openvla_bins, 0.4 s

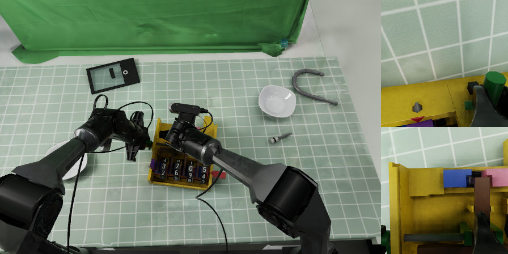R -11 34 844, 4 8 100, 99 13 -5, 25. L -143 46 860, 21 28 94, 13 -96 26, 16. Camera 860, 0 -44 -90

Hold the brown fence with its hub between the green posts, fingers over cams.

128 128 120 128 128 128 64 135 129 128 128 128 128 0
